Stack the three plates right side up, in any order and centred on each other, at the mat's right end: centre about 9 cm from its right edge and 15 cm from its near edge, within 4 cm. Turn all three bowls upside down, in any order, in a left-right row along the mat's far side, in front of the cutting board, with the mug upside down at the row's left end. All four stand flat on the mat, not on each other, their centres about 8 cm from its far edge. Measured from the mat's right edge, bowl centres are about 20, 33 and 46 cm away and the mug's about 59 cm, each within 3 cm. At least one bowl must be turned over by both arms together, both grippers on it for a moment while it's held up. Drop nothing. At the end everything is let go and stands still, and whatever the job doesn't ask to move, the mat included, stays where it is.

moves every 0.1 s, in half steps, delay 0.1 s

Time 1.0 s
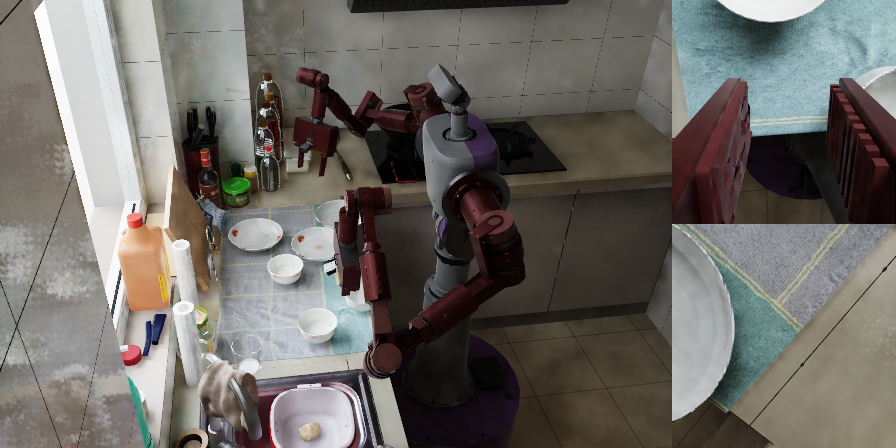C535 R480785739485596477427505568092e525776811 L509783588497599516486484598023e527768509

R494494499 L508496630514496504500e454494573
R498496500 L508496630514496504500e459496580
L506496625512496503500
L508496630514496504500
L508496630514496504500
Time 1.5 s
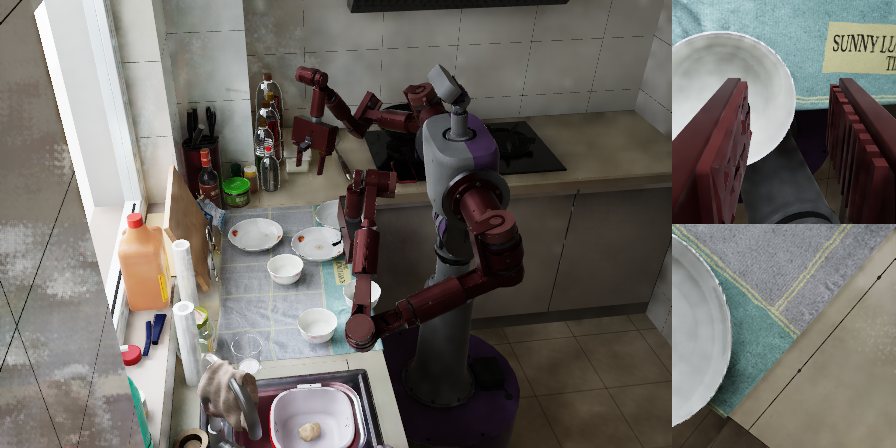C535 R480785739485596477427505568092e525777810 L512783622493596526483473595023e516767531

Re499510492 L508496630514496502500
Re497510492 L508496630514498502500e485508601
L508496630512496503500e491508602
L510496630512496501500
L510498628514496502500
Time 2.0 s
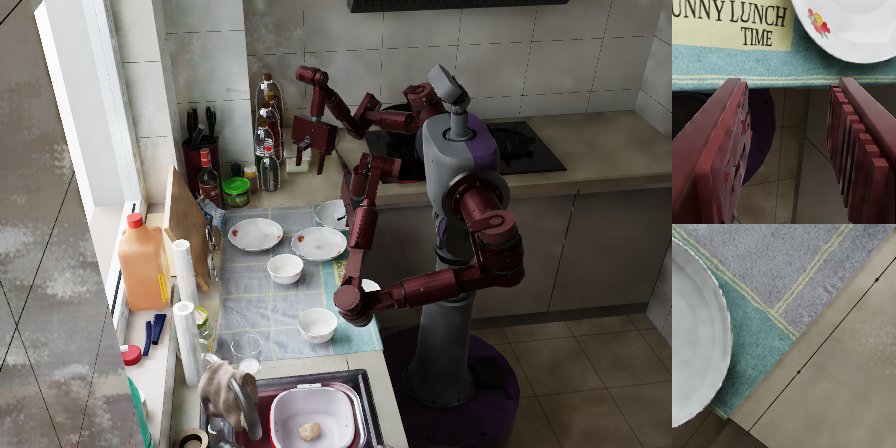C535 R479784739484596476427505569092e524777809 L514783656490593536480463591023e512767555

L508504626514496502500
L509520620514496504500
L507532616514496504500e502492551
L507548601512496501500e504496535
L502558587510496501500
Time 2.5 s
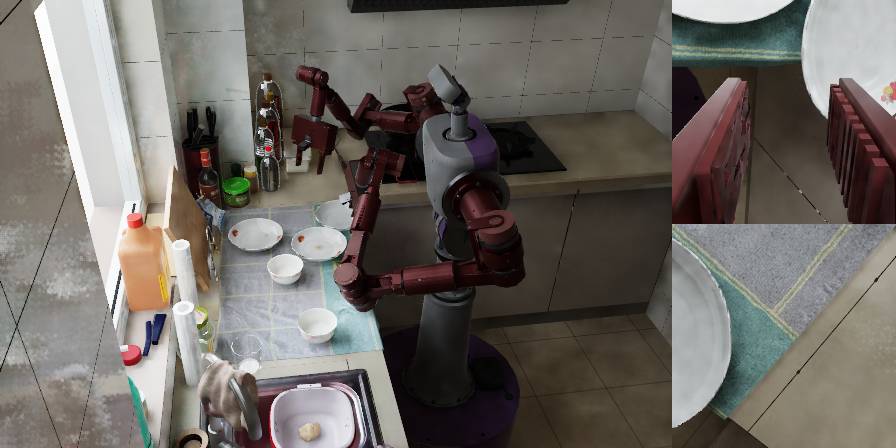C535 R479784739484596476427505569092e524777809 L516790686486588545478452585023e513767571

L499558560506498501500
L498552538504498500500
L496534520e497496494
L497518510e491484489
L494504503
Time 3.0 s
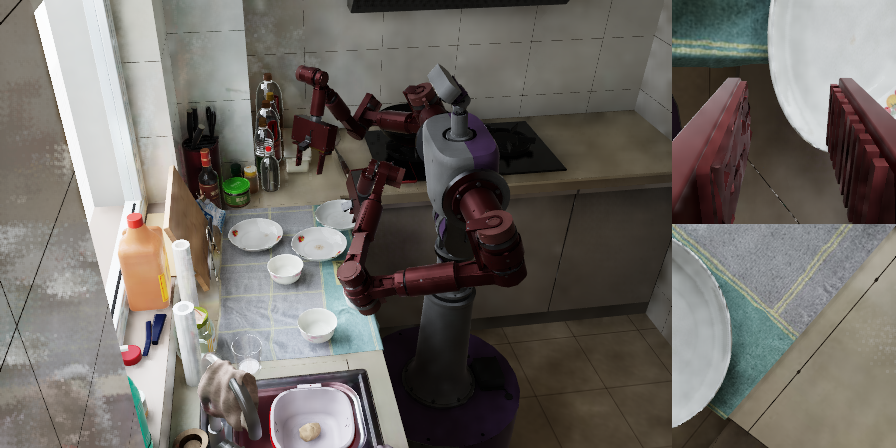C535 R479784739484596476427505569092e524777809 L517802695486587548477450584023e515770575

L496498504
L496494504
L496494502
L496496502
L498496502
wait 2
L495512506
L493526509
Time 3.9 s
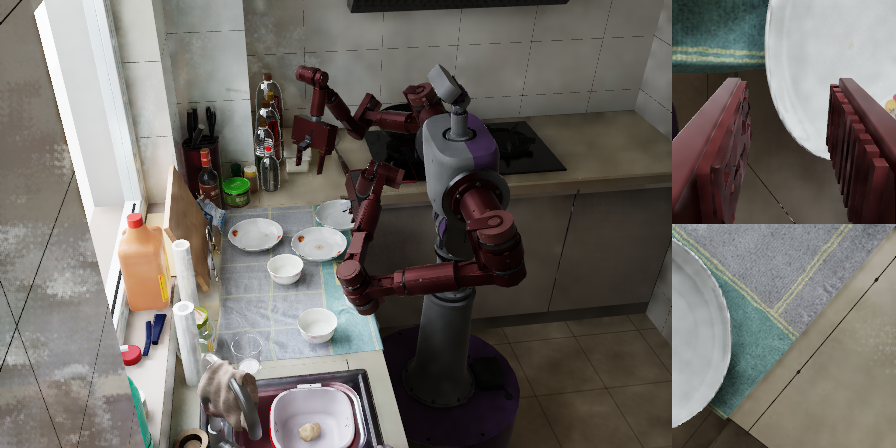C535 R479784739484596476427505569092e524777809 L516803696485586548477450583023e514769574

L488548515
L484566520
L488560521500500500490e504508500
L492546519500500500490e500500504
L494530517
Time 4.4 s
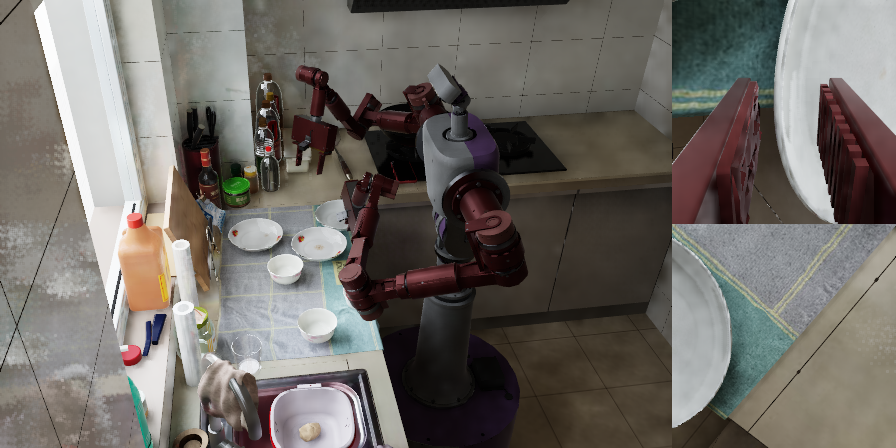C535 R479784739484596476427505569092e524777809 L513817701486586548477450583015e516772575

L494520517
L497510512500500500486
L500504504500500500486
L502502500500500500492e492488495
L502502500500500500492e492488495
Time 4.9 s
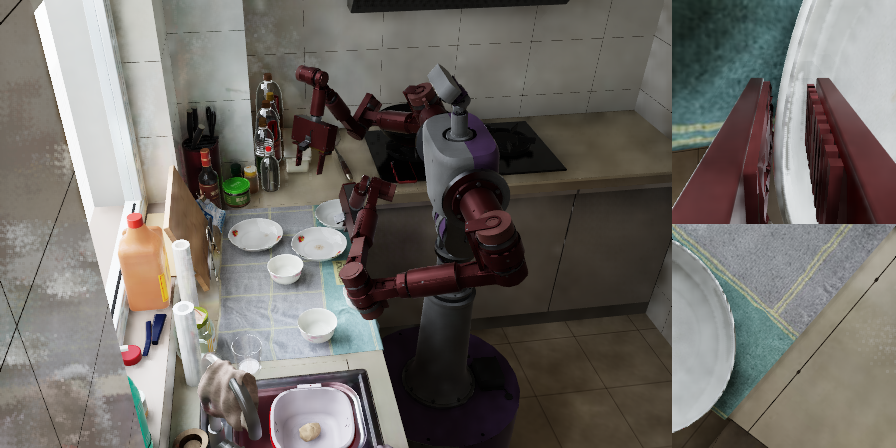C535 R479784739484596476427505569092e524777809 L512819704485586549476449583010e516772577

L500500498500502500492
hold
hold
hold
hold
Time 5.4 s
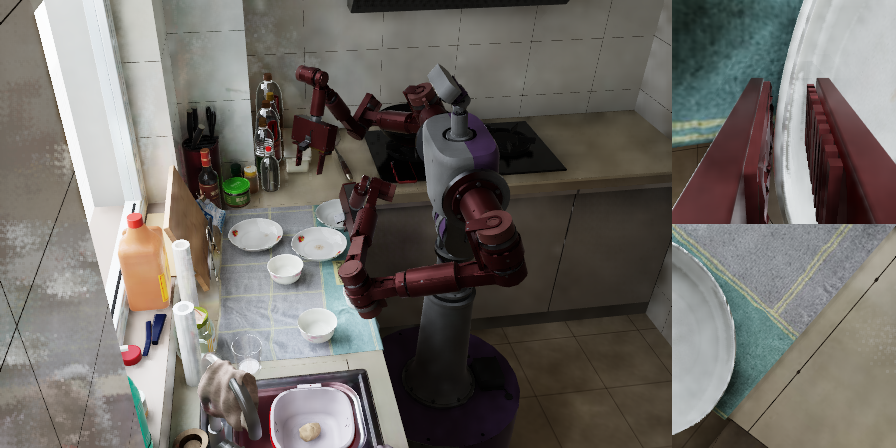C535 R479784739484596476427505569092e524777809 L512819704486586549477449583010e515770576

L498488502502500500492
L494474501504500500492
L486448500510502503492
L478428502512502503493
L451434505510510503494
L431448506506518503494e478452483
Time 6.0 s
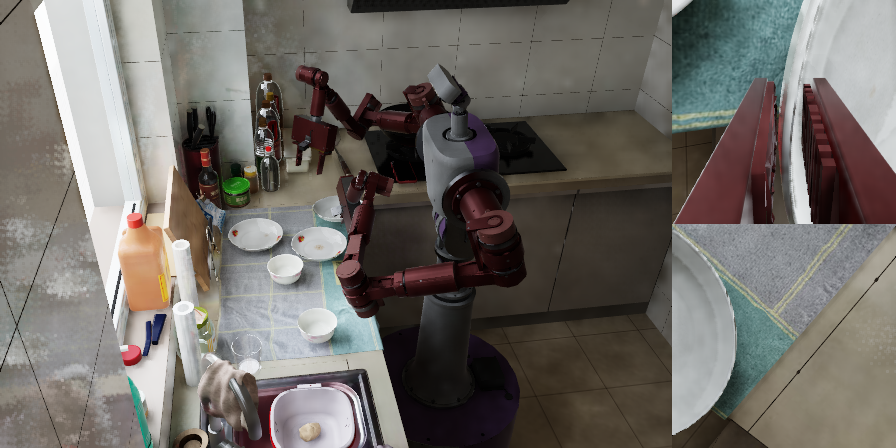C535 R479784739484596476427505569092e524777809 L507807704487583554482444581007e513767574

L405470506500526500494e478444496
L385488505496532500494
L393508506496528498494
L413522508496524498494
L439542507498514498494
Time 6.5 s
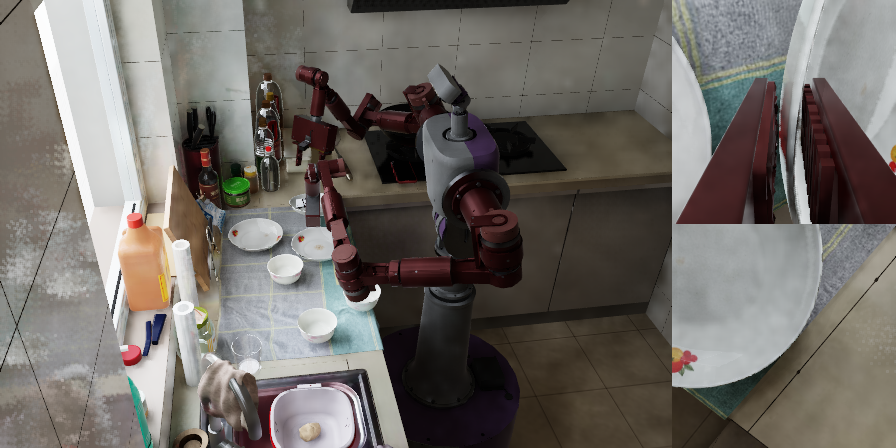C535 R479784739484596476427505569092e524777809 L480807704501585553504447585007e511758577

L457552505500506498494
L479550504e504500515
L492542503e500496504
L496528500
L498516500
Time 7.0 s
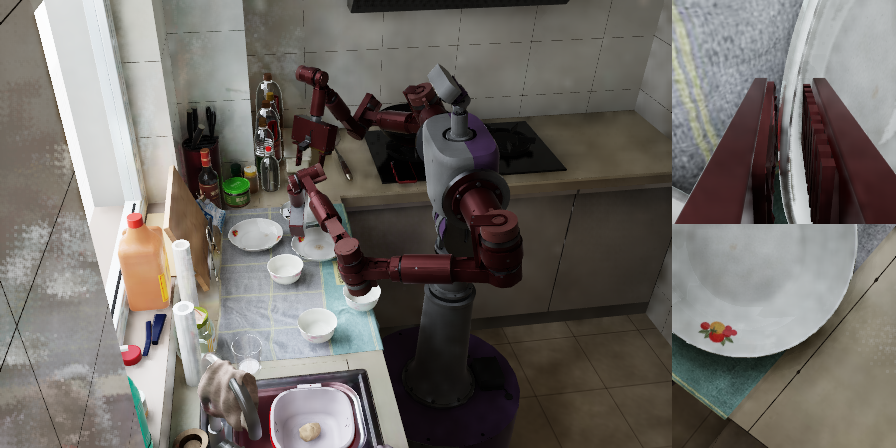C535 R479784739484596476427505569092e524777809 L475817706504584554506446584007e512758582

L500506500
hold
hold
hold
L498500502500500500514
L500498502500500500508
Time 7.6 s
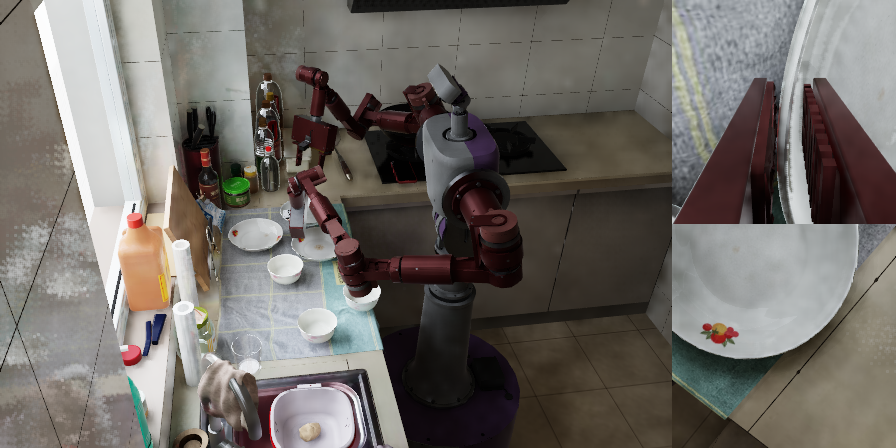C535 R479784739484596476427505569092e524777809 L475818706504584554506446584015e512758582

L500488500
L498478496e491474493
L498466486500500500504e486466482
L494454477
L501438470
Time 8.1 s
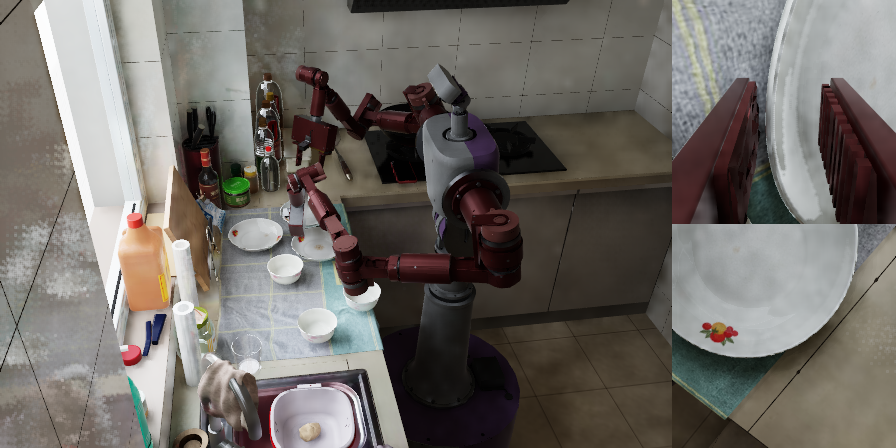C535 R479784739484596476427505569092e524777809 L475813703504585553506447584020e510754577

L506426464500496500500
L519440436502488502500
L536460407504484502500
L545478388506480503500
L547486381506478501500
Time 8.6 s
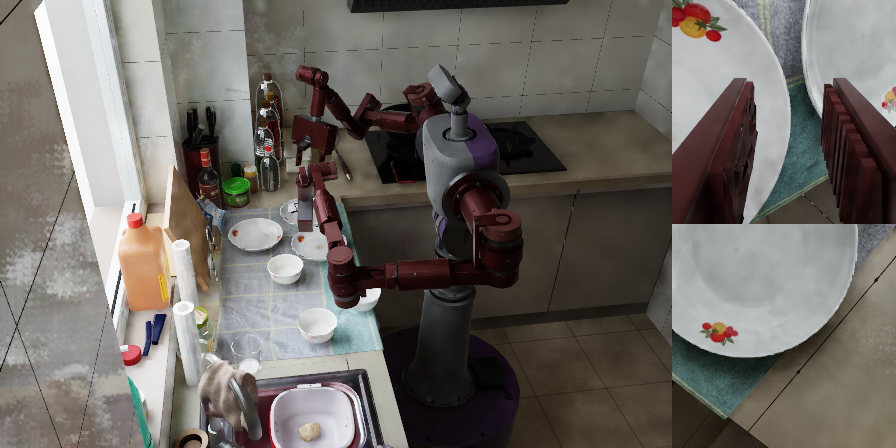C535 R479784739484596476427505569092e524777809 L483799684497583555496445583020e508750555

L550488379506478501500
L549490381504478502500
L546494390504480502500
L543496398504482500500
L527512437504488500500e539548442
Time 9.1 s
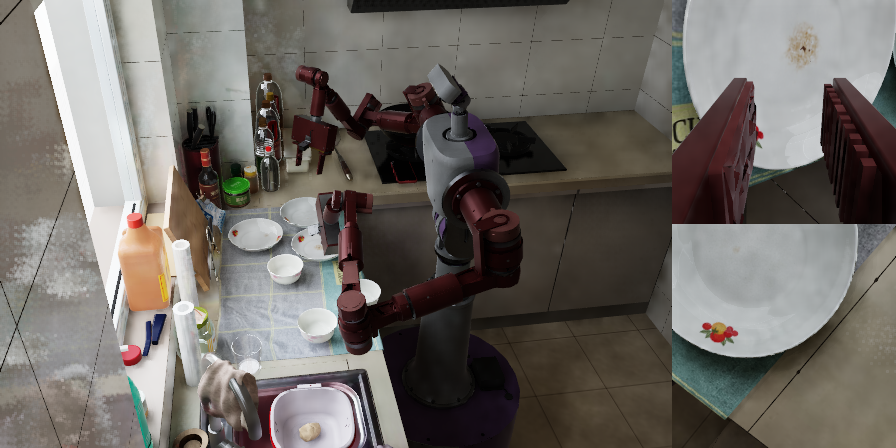C535 R479784739484596476427505569092e524777809 L496798654486581557481442579020e514756525

L511528473502492500500e529554477
L505530494
L502520504
L500510504
Le504512502
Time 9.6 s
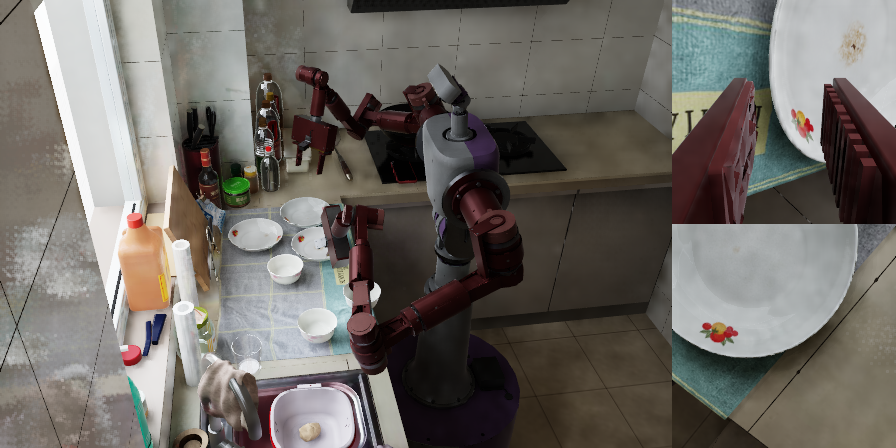C535 R479784739484596476427505569092e524777809 L497803651484581556478441578020e519763519

Le504510502
hold
hold
hold
L497510508
L496524514
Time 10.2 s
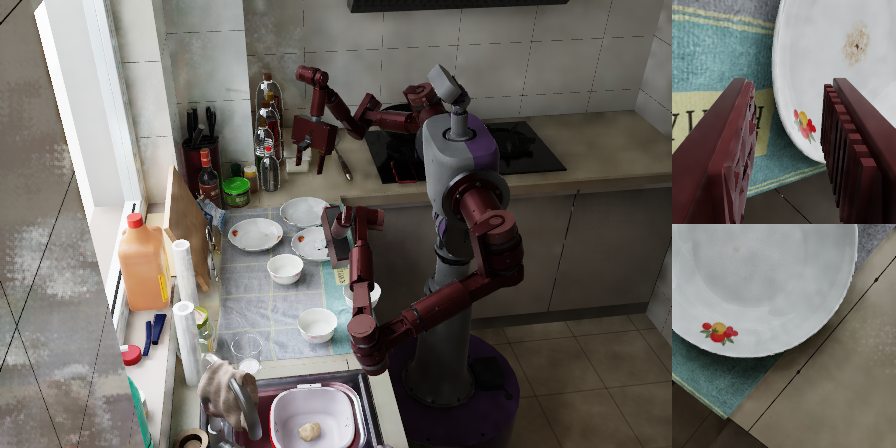C535 R479784739484596476427505569092e524777809 L497804651483581557478441578020e520766520

L493546525
L490564535
L492556533500500500494e510550533
L495544530500500500494e513548532
L497528524
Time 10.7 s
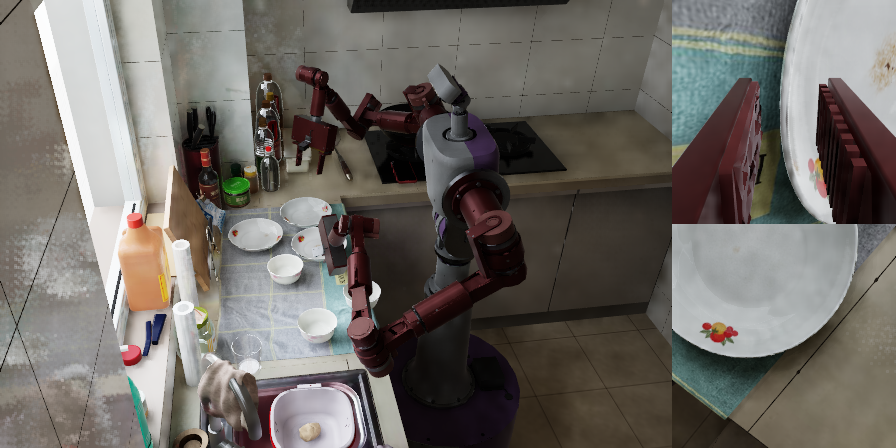C535 R479784739484596476427505569092e524777809 L495817659483581557478441578015e521773526

L496520520
L497510512500500500485
L499504506500500500485
L500502502500500500494
L500500500500500500494
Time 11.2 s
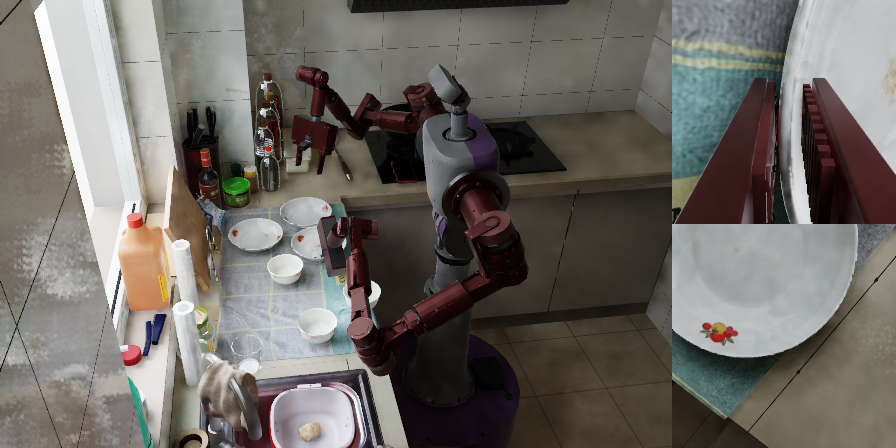C535 R479784739484596476427505569092e524777809 L494819662483580557478441578007e520775530

L500500500500500500494
hold
L500486504
L497474506
L494448515
L491428523
L483432548502506500495e472474551
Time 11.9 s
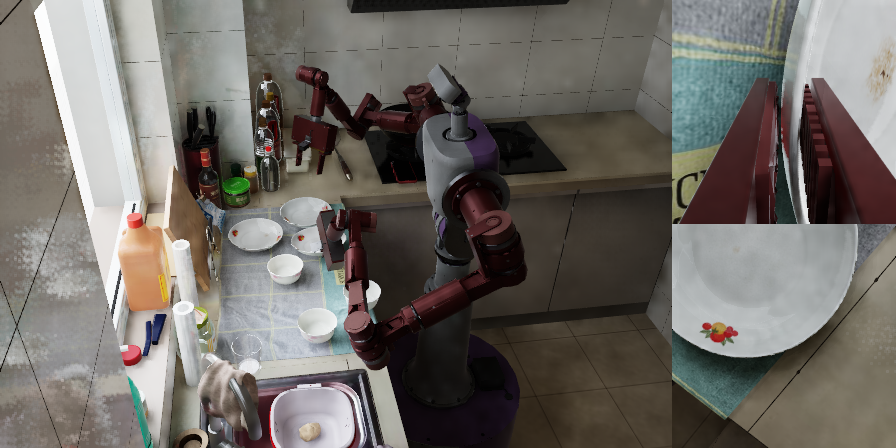C535 R479784739484596476427505569092e524777809 L493811664484581556477442578006e517771535

L474448568502510500495e472478569
L468472593502512500495
L459484614502514502495
L458496620502516500495
L461502616502516500495
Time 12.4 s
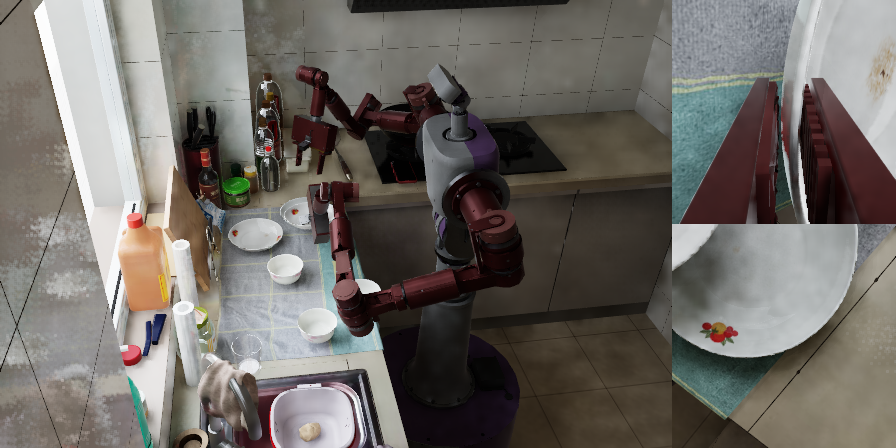C535 R479784739484596476427505569092e524777809 L483804689490580559487441579006e511765555

L467518597502510500495
L477532578502506500495
L487538545
L496538520
L499526506
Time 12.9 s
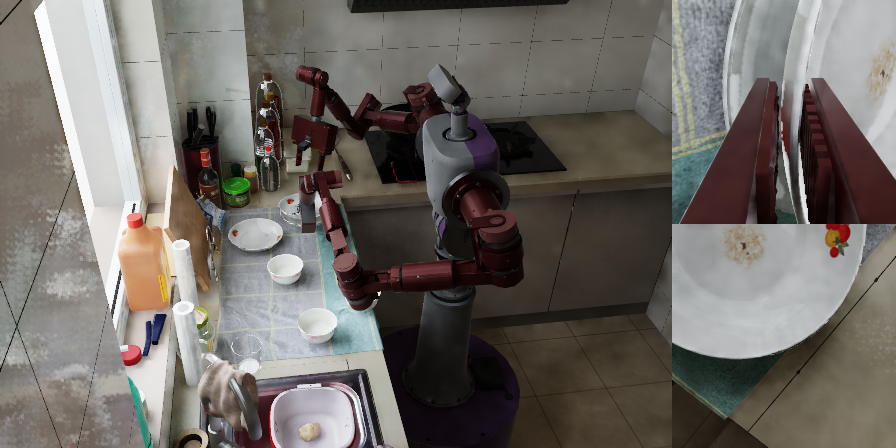C535 R479784739484596476427505569092e524777809 L478812706493580560492440579006e512763573

L500514502e496490498
L500506502e494486497
hold
hold
hold
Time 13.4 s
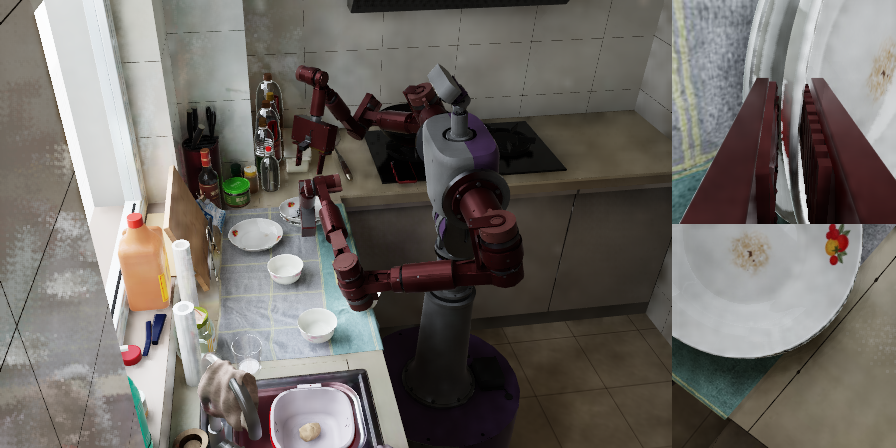C535 R479784739484596476427505569092e524777809 L478814706493580560492440579006e512763573

L500498502500500500514
L500496502500500500509
L500488498
L501480492
L502468484500500500504e486470480
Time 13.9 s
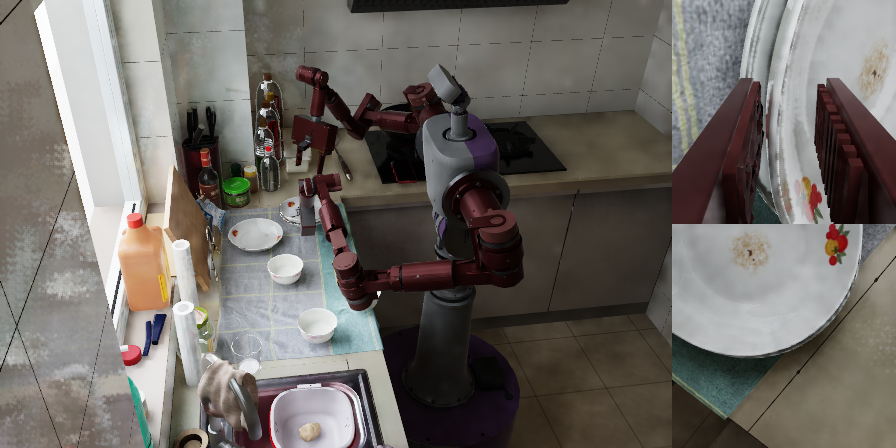C535 R479784739484596476427505569092e524777809 L478812705493580560492440579016e511760572

L501458476e485464472
L493440469500494500500
L492430467500488500500
L477450451500466502500
L463474436498444500500
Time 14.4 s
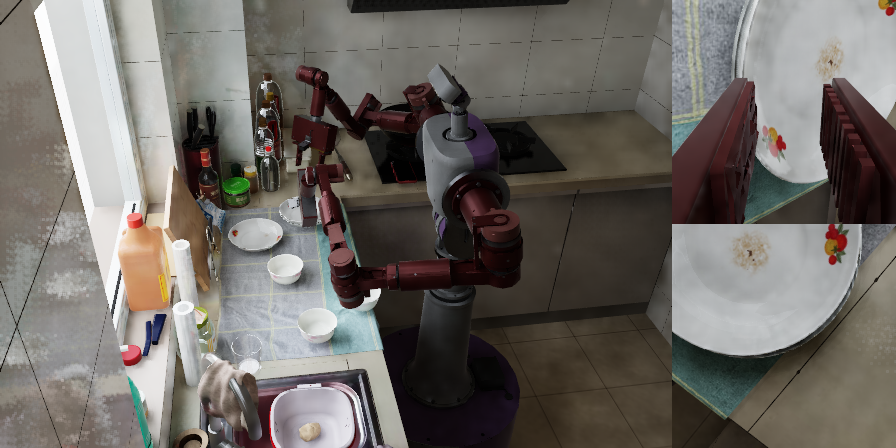C535 R479784739484596476427505569092e524777809 L476797697485579559480439577019e508754565

L454490424498436502500
L452496422498432502500
L454504426498434502500
L457508433498438502500
L468522458498460500500
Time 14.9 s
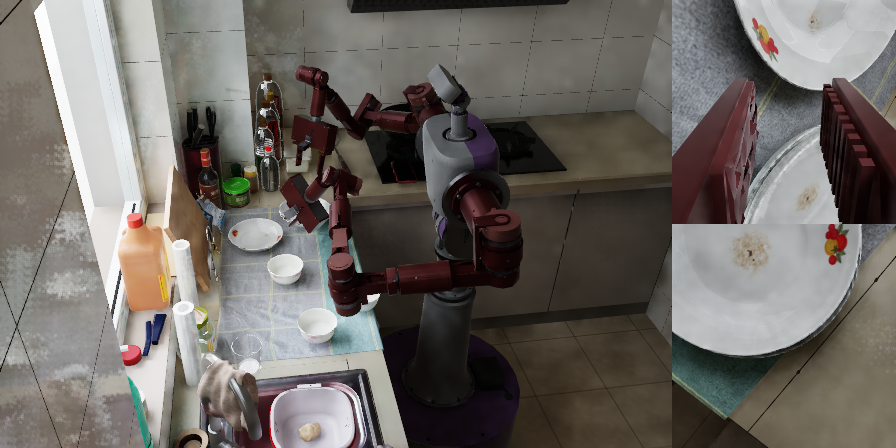C535 R479784739484596476427505569092e524777809 L463797677454580538438440551019e507752558

L478532481498478500500
L487530494500490500500
L494522503e511538509
L498512504e509532509
L502504502
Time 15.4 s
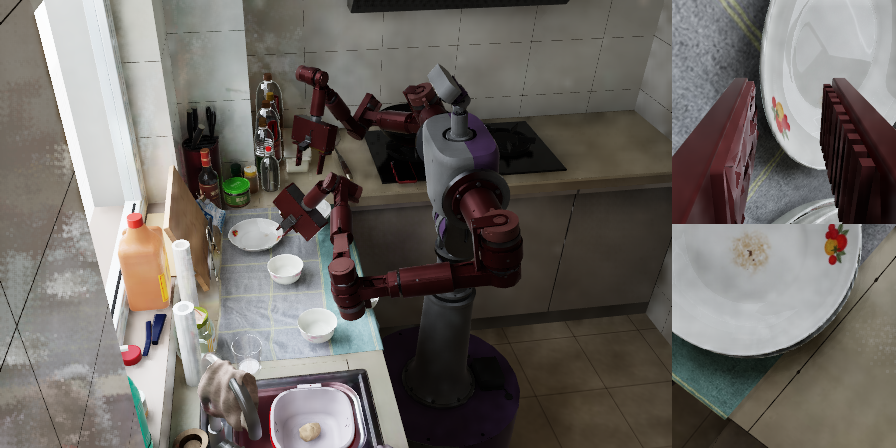C535 R479784739484596476427505569092e524777809 L460804675451581533433441545019e508757560

hold
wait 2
L496514504
L489526509
L480548516
L475564523
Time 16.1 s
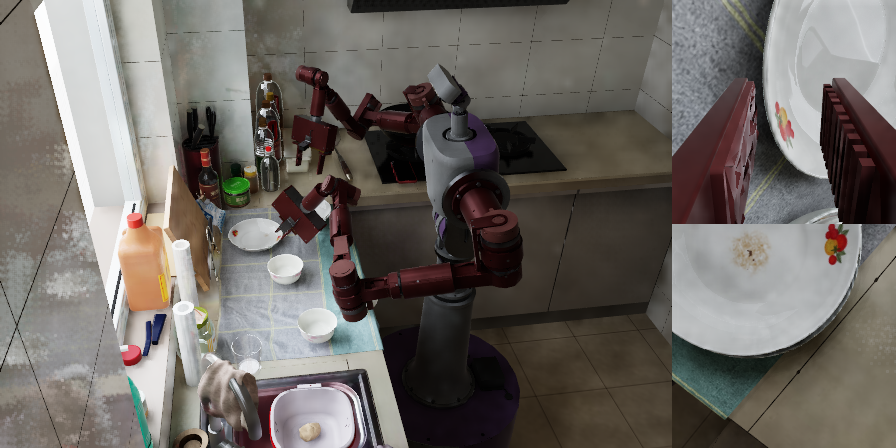C535 R479784739484596476427505569092e524777809 L457808677450580533433440545019e509760562

L478558520498500500494e515540528
L480544518498500500494e515536526
L484530516
L485520512
L491512507500500500486
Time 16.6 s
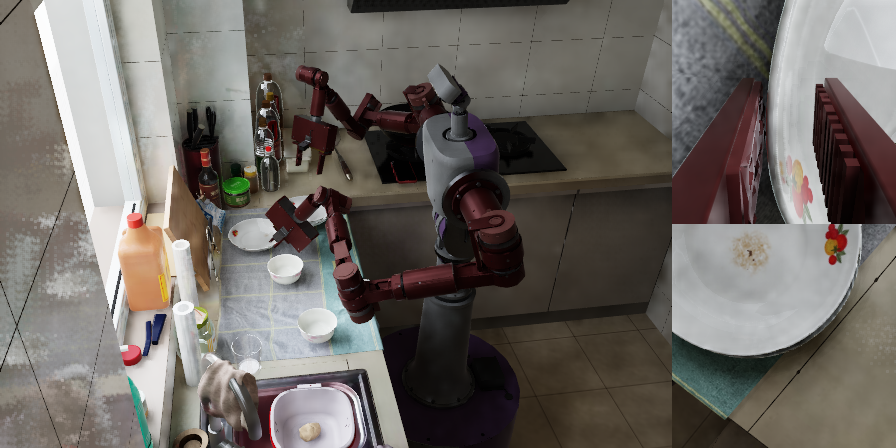C535 R479784739484596476427505569092e524777809 L452819681450581532433441545015e512766567

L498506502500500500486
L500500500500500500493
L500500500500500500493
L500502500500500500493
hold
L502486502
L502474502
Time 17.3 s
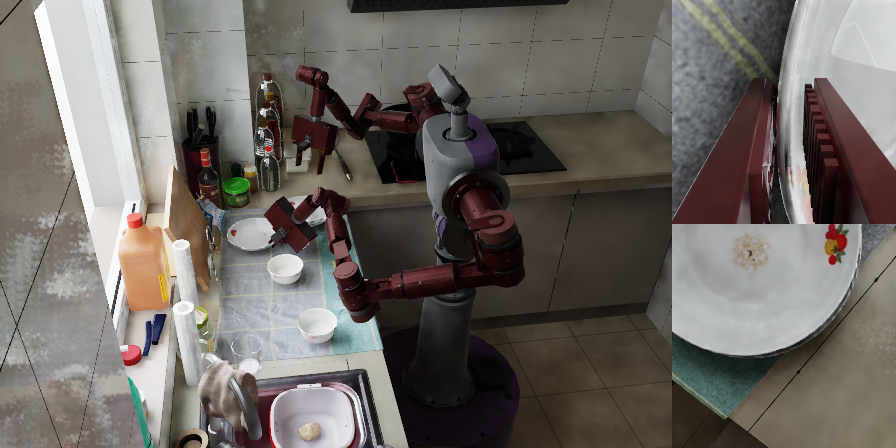C535 R479784739484596476427505569092e524777809 L451819682450581532434441546008e512765568

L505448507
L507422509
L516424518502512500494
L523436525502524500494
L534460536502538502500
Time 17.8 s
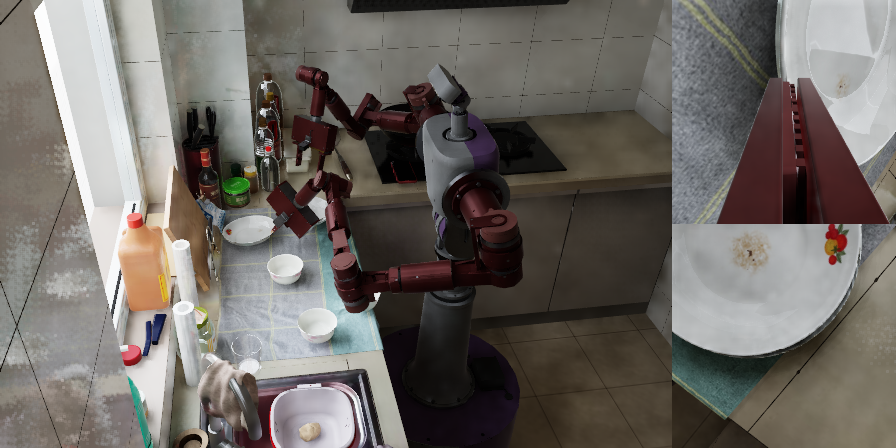C535 R479784739484596476427505569092e524777809 L455803685454581537437441551000e510759569

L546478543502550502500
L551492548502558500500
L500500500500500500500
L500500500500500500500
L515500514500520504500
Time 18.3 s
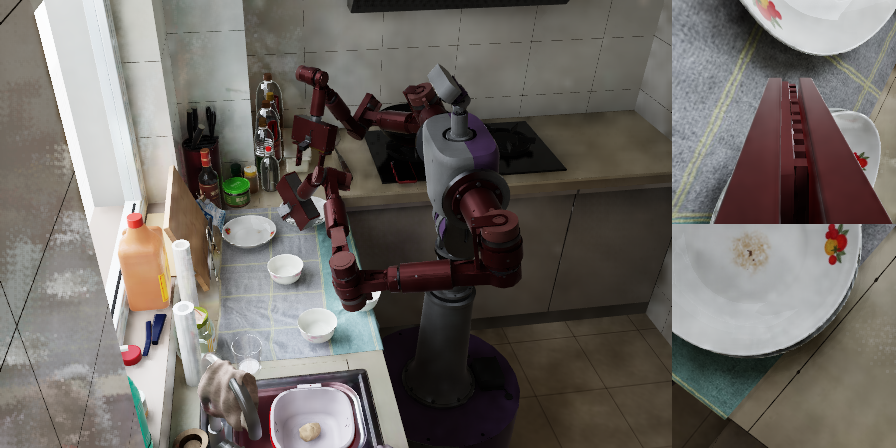C535 R479784739484596476427505569092e524777809 L463801692465580548456441567000e509757567

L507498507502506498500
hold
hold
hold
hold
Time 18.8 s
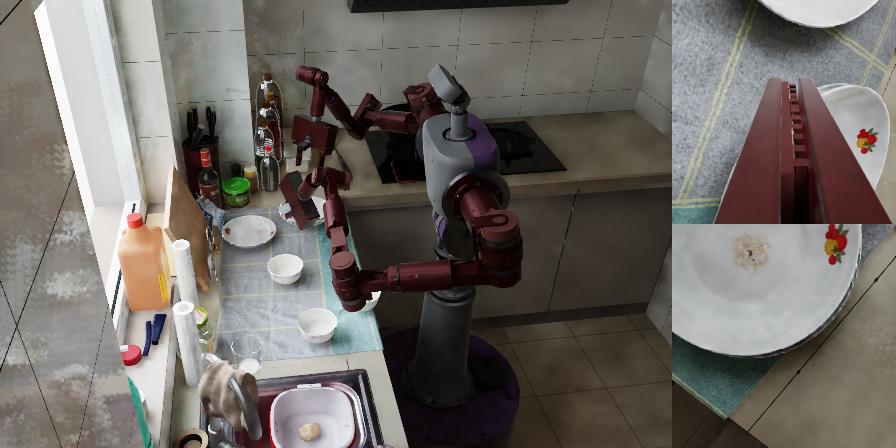C535 R479784739484596476427505569092e524777809 L464801693467580550457440568000e509757566

L481492468498482500522
L465486436498464500522
L458486425500460500509
L458492427500460500500
L470512460498478500500
L485530494
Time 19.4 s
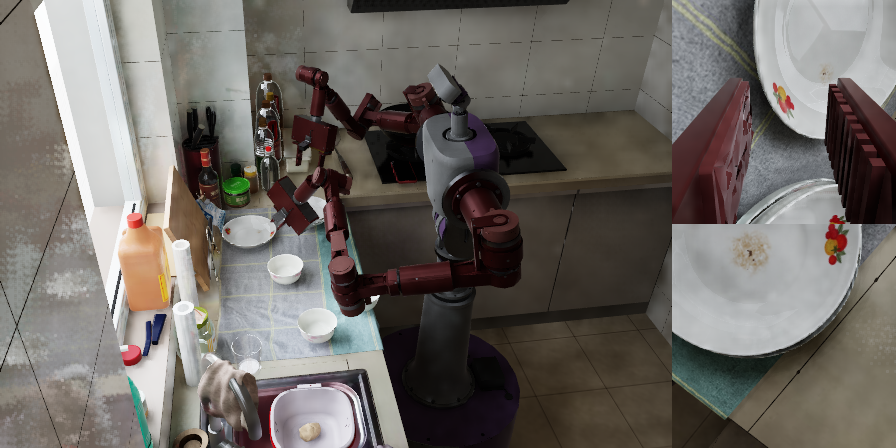C535 R479784739484596476427505569092e524777809 L454799677454581537438441551023e508756561

L492526503
L496518504
L498508502
Le498492498
Le496490498
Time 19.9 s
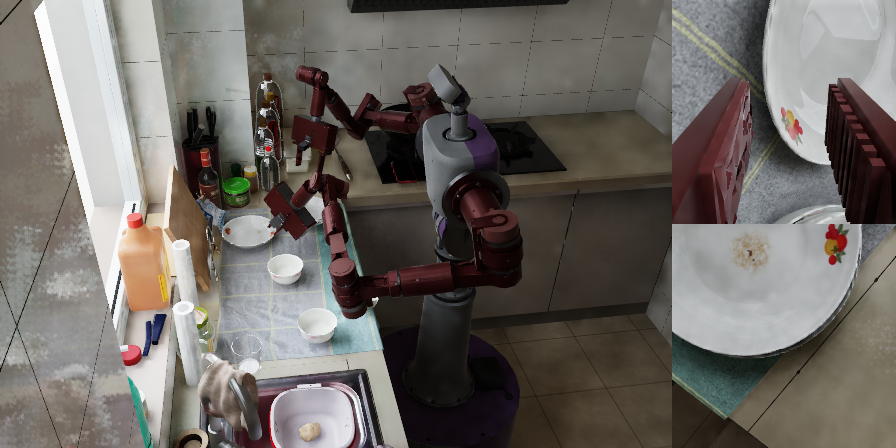C535 R479784739484596476427505569092e524777809 L453803678454581537438441552023e509758562

hold
hold
hold
L496514504
L491526509
L482548516
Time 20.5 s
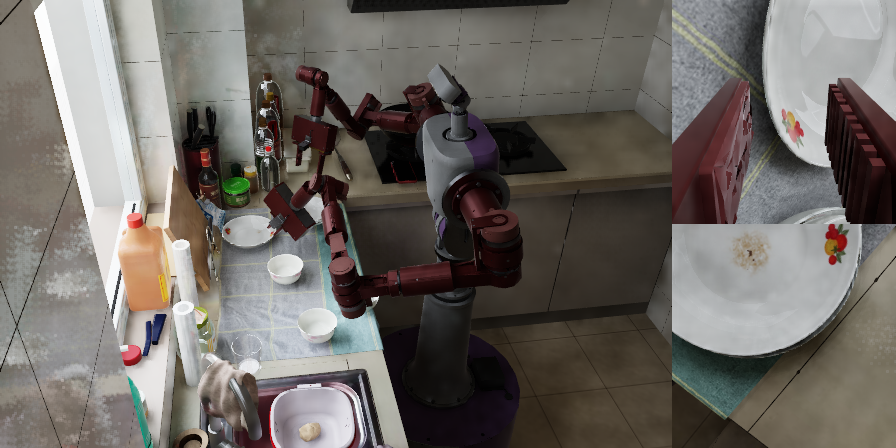C535 R479784739484596476427505569092e524777809 L452806678454581537438441552023e509758563

L475564521
L478558520500498500491
L480544518500498500491
L484530514
L487520513
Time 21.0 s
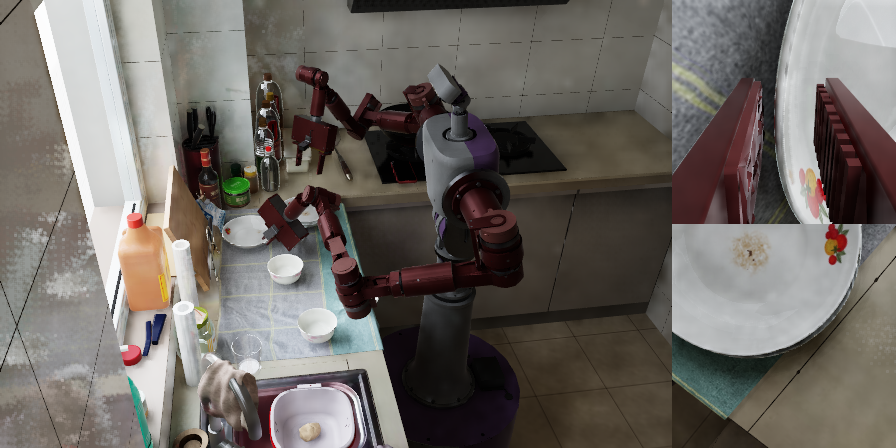C535 R479784739484596476427505569092e524777809 L446818683453581536437441551015e510762568

L491510507500502500486
L496504504500500500486e496486502
L500502502500500500493e494486499
L500500500500500500493
L500500500500500500493
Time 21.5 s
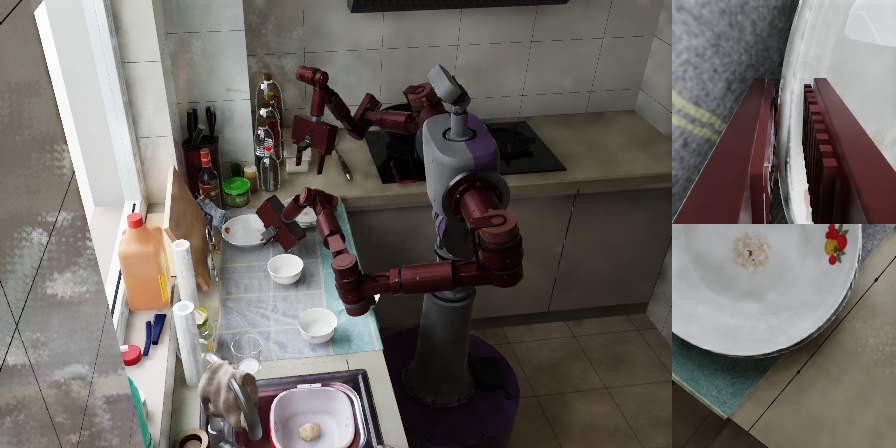C535 R479784739484596476427505569092e524777809 L445819685453580537438441551008e510760570

hold
L500488500
L502474502
L508450505
L509426507
L519426514500510500494
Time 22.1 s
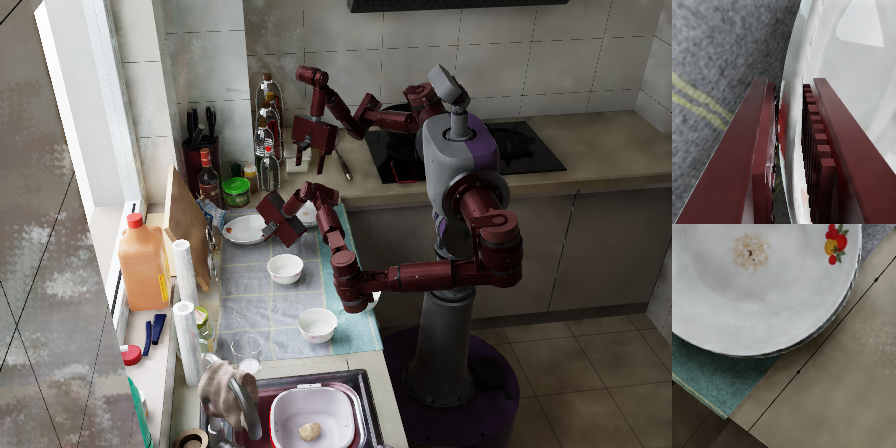C535 R479784739484596476427505569092e524777809 L446811685454581536437442551007e509757569

L528434521502518500494
L545456531502532500494
L558474541502546502494
L567490546502554500494e497488490
L573496548502560498494e498492498
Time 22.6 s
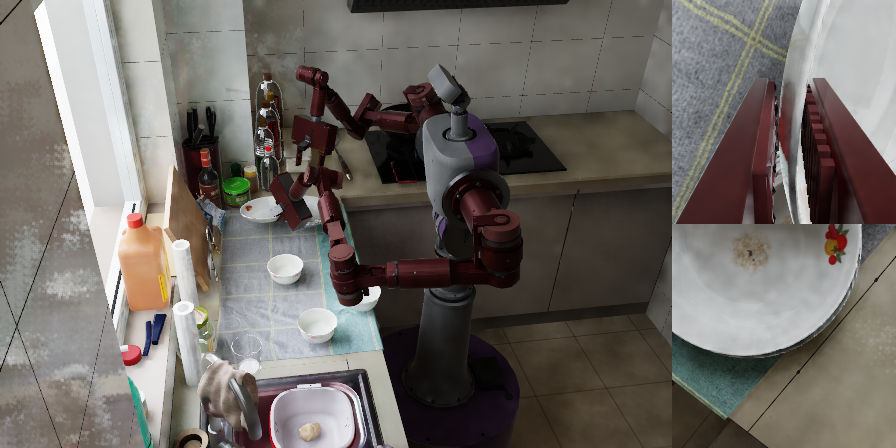C535 R479784739484596476427505569092e524777809 L460801694470581551460441570007e508753569

L571500546502556500494
L567506546502552500494
L558524539502538498494
L545538531502522496494
L524540517500510500494
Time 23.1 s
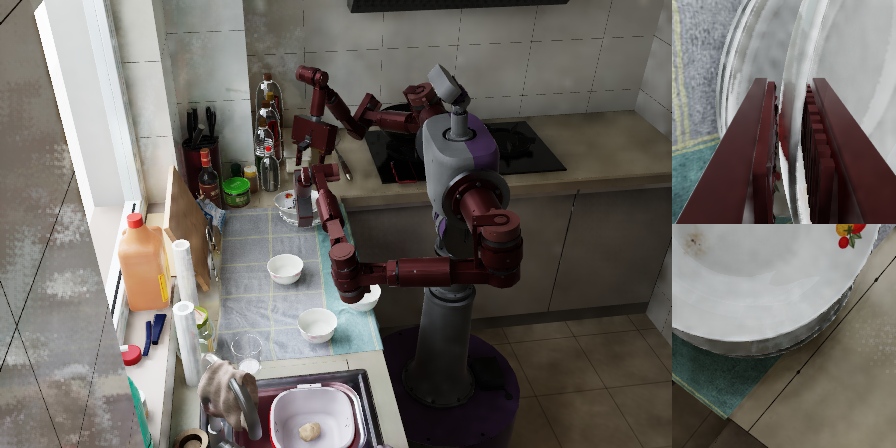C535 R479784739484596476427505569092e524777809 L476805704493580559492440580007e509754571

L509536507e502504500
L504526502e498498498
L500512500
L500504500
hold
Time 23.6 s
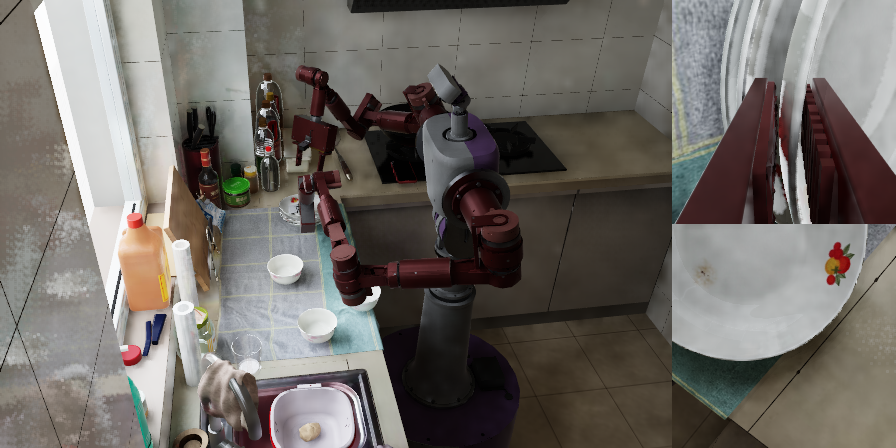C535 R479784739484596476427505569092e524777809 L477810706493579560492439579007e509756573

hold
hold
L500500502500500500514
L500498504500500500508
L500490500
L501482492
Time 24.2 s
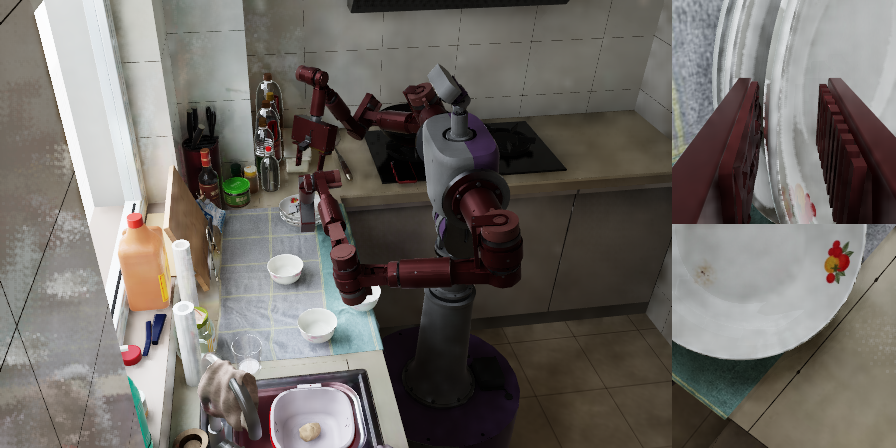C535 R479784739484596476427505569092e524777809 L478810706493580560493440579015e509754572

L502470482500500500504
L502458478
L501442472498504502505e487452476
L502428468494508503500e486438480
L500444448477522509513
